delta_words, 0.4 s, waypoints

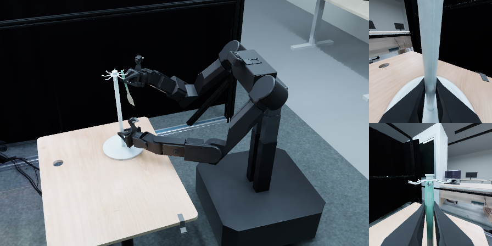R -280 856 1602, -59 -25 -77, -79 1 61, 16. L -314 1132 1567, -84 10 54, 54 -1 84, 18. Base. Camera 1219, 0 56 83, 100 0 0

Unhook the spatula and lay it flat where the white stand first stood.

R right 14 up 7 away 16 tipaway 3 tipright 2 close 16 L down 3 away 1 tipright 1 close 18 B500500500
